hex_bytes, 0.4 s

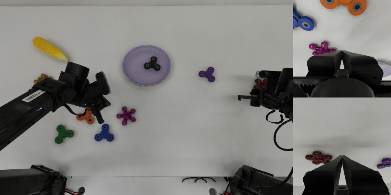R 382 658 292, 3 88 48, -100 -1 8, 0. L -147 653 266, 45 87 19, -40 1 92, 0. Camera 700, -1 91 41, 100 1 0

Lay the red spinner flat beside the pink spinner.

7F97F87FA7F77EB808FFF800800800800800800FFF
